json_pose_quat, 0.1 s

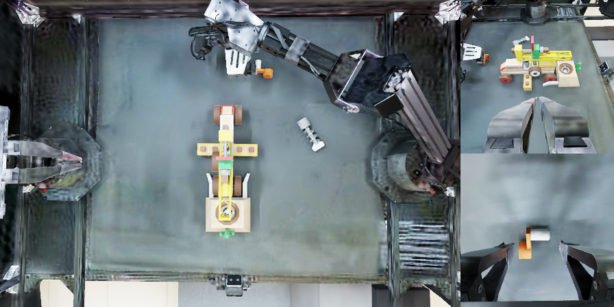R 276 -47 52, -4 -38 -92, 99 -10 0, 53. L 1 258 310, -1 -79 -62, -100 2 -1, 0. Camera -1 1 700, 4 2 -100, 1 -100 -2
{"right": {"position": [0.276, -0.047, 0.052], "rotation": [0.130, 0.729, 0.656, -0.145], "gripper": 0.053}, "left": {"position": [0.001, 0.258, 0.310], "rotation": [0.311, 0.628, -0.643, 0.309], "gripper": 0.000}}

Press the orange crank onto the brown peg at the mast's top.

{"right": {"position": [0.276, -0.052, 0.045], "rotation": [0.137, 0.726, 0.657, -0.151], "gripper": 0.054}, "left": {"position": [0.000, 0.251, 0.307], "rotation": [0.310, 0.628, -0.645, 0.306]}}
